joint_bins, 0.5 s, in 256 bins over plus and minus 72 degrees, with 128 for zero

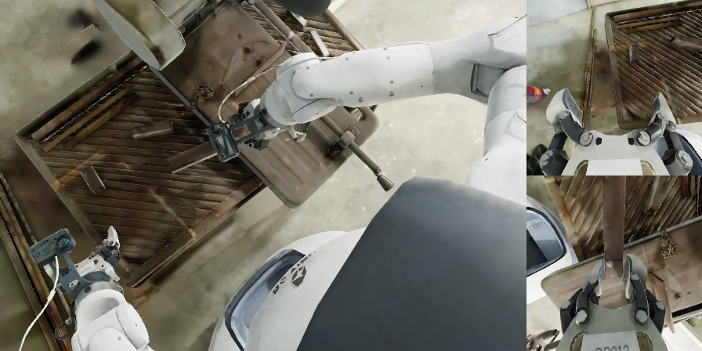R joints -42 -33 14 -107 -43 -17 46, 406 -134 108, 30 43 -85, 94 -31 17, 31. L joints 106 -84 -88 -108 84 -8 -40, 450 237 125, 80 -13 -59, -18 -98 -3, 126. Camera 145 43 1112, 16 -15 -98, -69 -73 0

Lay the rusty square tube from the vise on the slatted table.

118 95 128 150 131 149 138 0 128 128 128 128 128 128 128 255
